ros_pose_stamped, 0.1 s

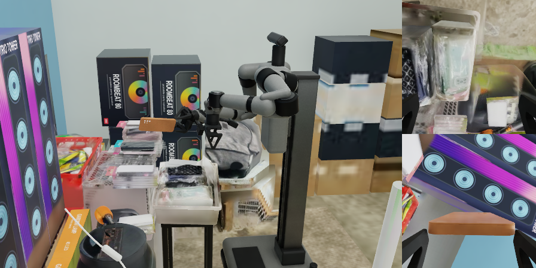R 471 19 235, 79 61 -9, -22 41 89, 76. L 316 191 199, 3 2 -100, -1 100 2, 89. Camera 528 1799 833, -10 -93 -34, -99 10 0
right_pose: {position: {x: 0.4708, y: 0.0188, z: 0.2349}, orientation: {x: 0.160, y: 0.719, z: 0.520, w: 0.432}}
right_gripper: {position: 0.0761}
left_pose: {position: {x: 0.3165, y: 0.1914, z: 0.1986}, orientation: {x: -0.007, y: 1.000, z: 0.012, w: 0.015}}
left_gripper: {position: 0.0894}

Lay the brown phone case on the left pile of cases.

right_pose: {position: {x: 0.4706, y: 0.0190, z: 0.2351}, orientation: {x: 0.159, y: 0.719, z: 0.521, w: 0.433}}
right_gripper: {position: 0.0654}
